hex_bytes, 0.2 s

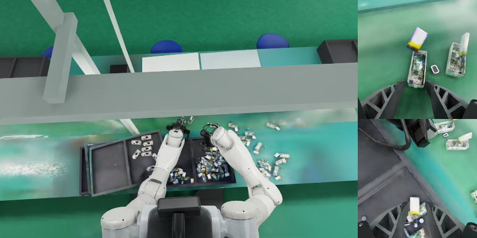R 154 1220 338, -31 93 20, 52 -1 85, 25. L 7 1308 477, 15 76 64, 97 1 -23, 32. Camera 1315, 0 93 37, 100 0 0

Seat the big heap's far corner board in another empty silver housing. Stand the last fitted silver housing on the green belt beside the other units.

800800800800800800B1C7F67FA8028008008009B8
